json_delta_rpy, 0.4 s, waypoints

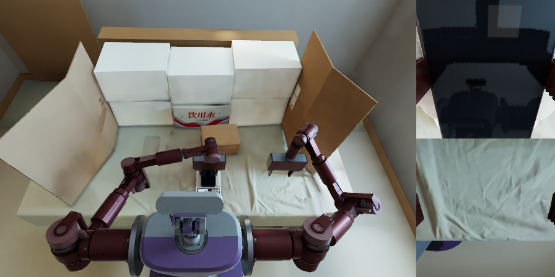R 380 -413 146, -2 1 -100, -1 -100 -1, 92. L 426 -62 58, -1 0 -100, 0 -100 0, 78. Camera -154 -27 1245, 56 -3 -83, -1 -100 3

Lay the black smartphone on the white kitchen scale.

{"left": {"position": {"x": 1.0, "y": -0.2, "z": -9.8}, "rotation": {"roll": -0.4, "pitch": -0.1, "yaw": 0.0}, "grip": 0.76}}
